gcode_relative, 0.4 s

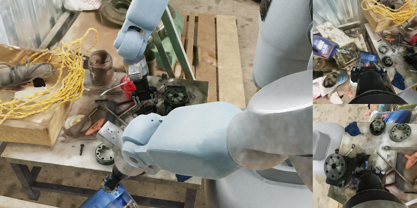R 403 -49 17, -24 13 -96, 95 22 -21, 31. L 451 331 141, 40 -15 -91, -34 -94 0, 29. Camera 259 756 891, 11 -70 -70, -99 -15 0

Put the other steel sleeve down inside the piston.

T1 G91 G1 X0.2 Y0.1 Z-0.4 A-0.2 B-0.3 C0.2 S0.0
T2 G91 G1 X0.0 Y0.0 Z0.0 A0.0 B0.0 C0.0 S28.1
